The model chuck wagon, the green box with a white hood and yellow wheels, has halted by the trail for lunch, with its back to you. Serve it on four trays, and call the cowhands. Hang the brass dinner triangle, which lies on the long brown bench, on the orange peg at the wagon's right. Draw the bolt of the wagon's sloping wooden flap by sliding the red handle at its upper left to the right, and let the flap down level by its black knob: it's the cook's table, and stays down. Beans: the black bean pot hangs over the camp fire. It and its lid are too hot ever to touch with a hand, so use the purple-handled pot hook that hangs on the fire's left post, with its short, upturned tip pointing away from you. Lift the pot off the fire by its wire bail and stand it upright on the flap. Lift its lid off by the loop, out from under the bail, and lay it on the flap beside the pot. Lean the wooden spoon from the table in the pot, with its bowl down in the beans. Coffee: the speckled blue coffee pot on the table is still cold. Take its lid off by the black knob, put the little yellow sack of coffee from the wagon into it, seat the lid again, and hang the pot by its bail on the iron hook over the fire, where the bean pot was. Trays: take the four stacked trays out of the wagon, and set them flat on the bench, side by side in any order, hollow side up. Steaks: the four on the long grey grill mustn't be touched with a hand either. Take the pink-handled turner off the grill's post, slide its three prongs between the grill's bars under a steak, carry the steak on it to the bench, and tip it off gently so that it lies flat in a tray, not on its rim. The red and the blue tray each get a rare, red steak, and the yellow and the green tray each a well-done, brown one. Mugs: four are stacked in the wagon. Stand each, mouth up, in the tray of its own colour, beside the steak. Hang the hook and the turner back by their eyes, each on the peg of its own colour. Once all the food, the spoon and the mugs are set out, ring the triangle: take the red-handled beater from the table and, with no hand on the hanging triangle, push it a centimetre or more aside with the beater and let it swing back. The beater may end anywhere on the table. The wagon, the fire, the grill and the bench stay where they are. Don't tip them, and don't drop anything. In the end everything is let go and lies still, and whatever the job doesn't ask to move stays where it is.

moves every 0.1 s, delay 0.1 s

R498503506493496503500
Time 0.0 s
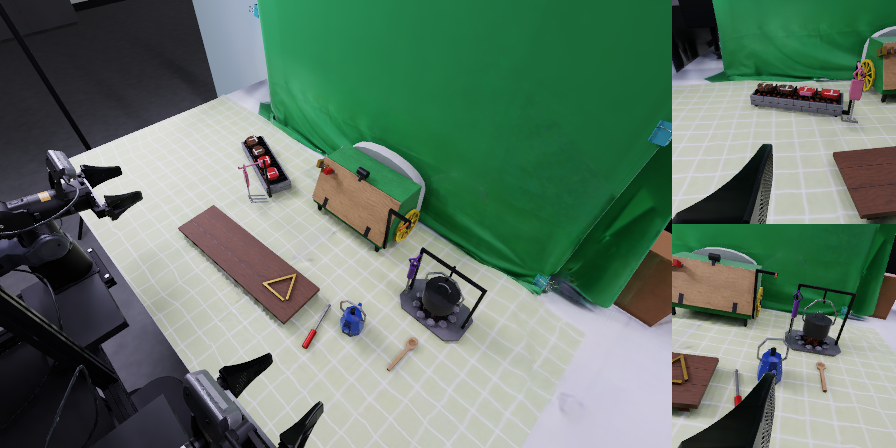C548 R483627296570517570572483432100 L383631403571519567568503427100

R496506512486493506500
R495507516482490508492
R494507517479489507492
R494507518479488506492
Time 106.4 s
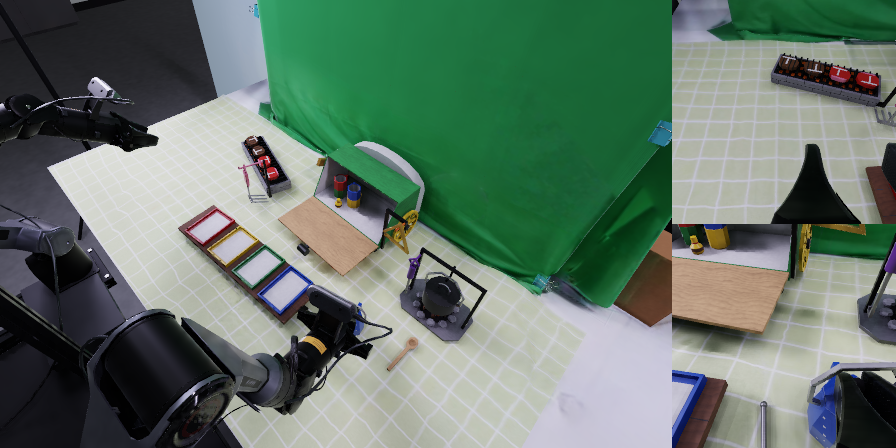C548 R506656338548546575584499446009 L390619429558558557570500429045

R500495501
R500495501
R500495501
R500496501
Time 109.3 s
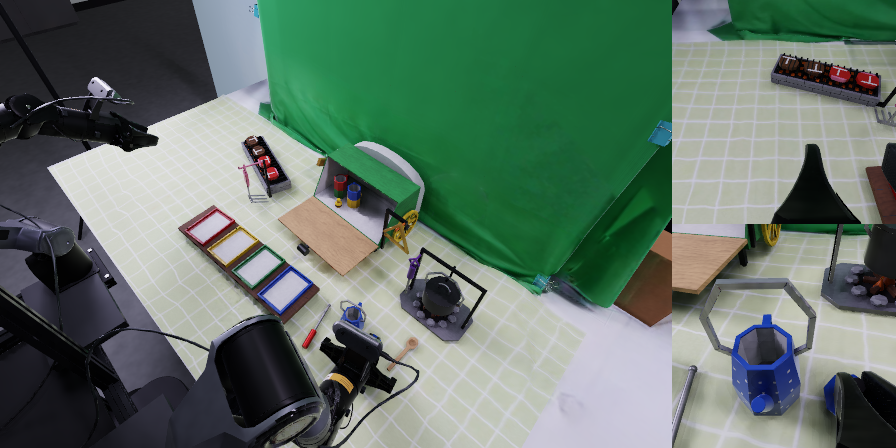C548 R516667328547546576585501447009 L390619429558558557570500429045

R502506502
R501504501
R501502500
R501502500
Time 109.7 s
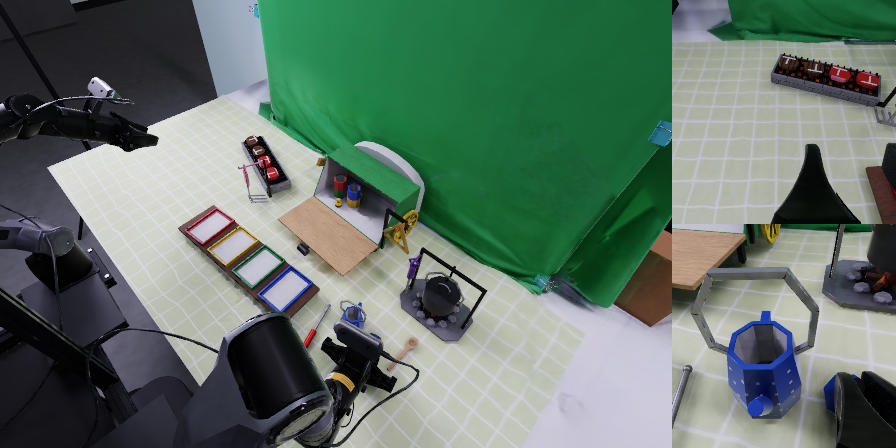C548 R517668329547545576585501447009 L390619429558558557570500429045

R501502499
R501502499
hold
hold
hold
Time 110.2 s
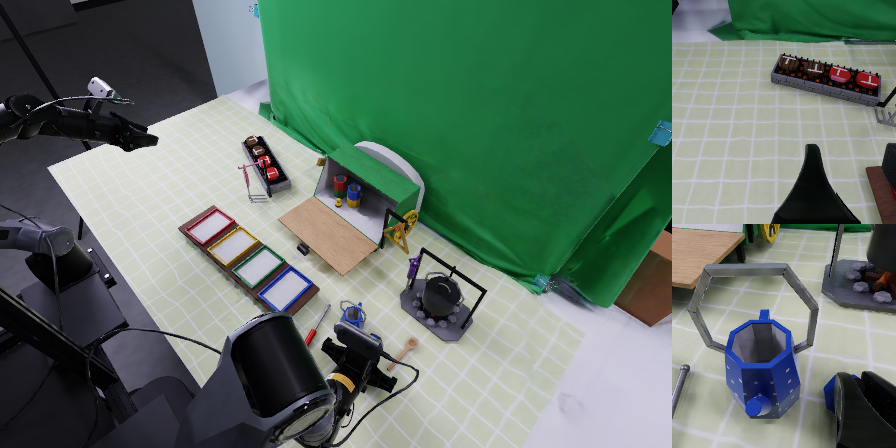C548 R517669329547545576585501447009 L390619429558558557570500429045

hold
hold
R499500500500500500516
R499500500500500500516
R499500500499500500511
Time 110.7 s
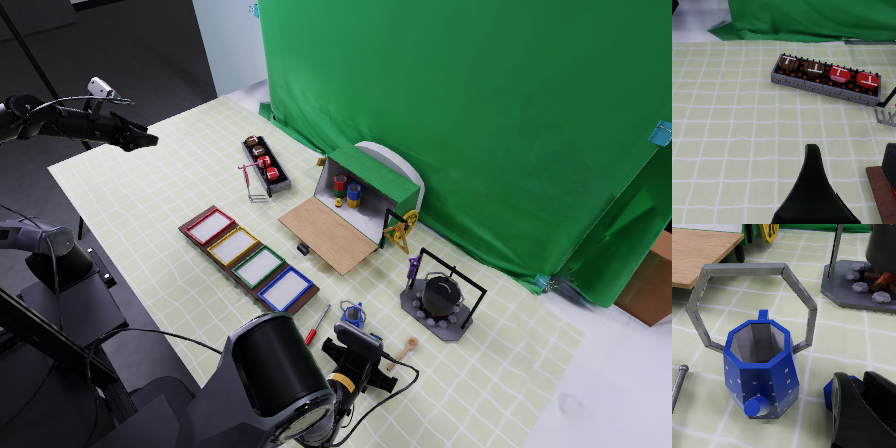C548 R517669329548545576584500446017 L390619429558558557570500429045

hold
hold
hold
R500479498500500501500
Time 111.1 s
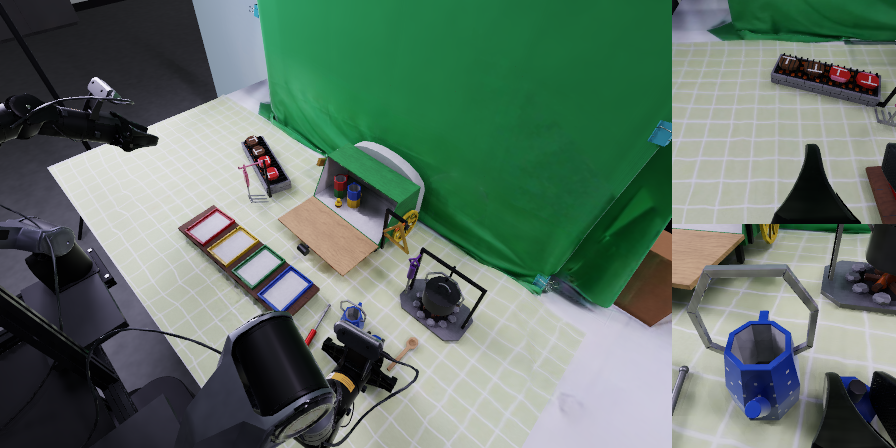C548 R517669329548545576584500446023 L390619429558558557570500429045

R501456497501500502500
R500441496501500503500
R500438495500499504500
R499448503498498501500
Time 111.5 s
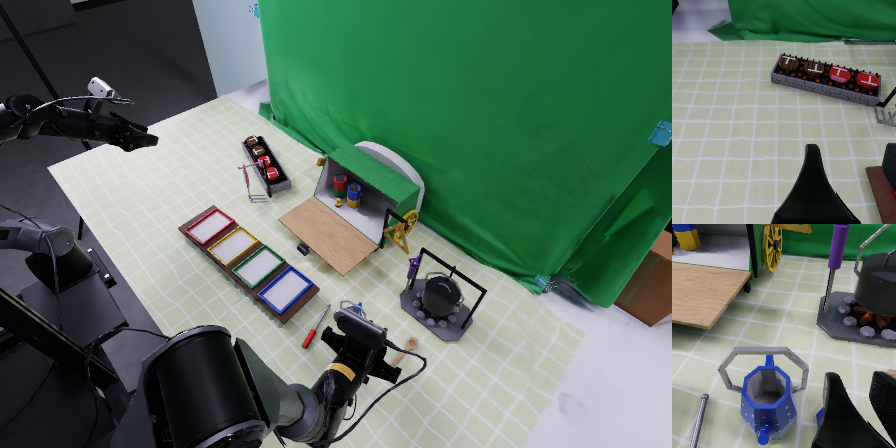C548 R517654329547544576585501447023 L390619429558558557570500429045

R498457512496498499500
R495476525495497499500
R491490535495495499500
R490498537496494500500
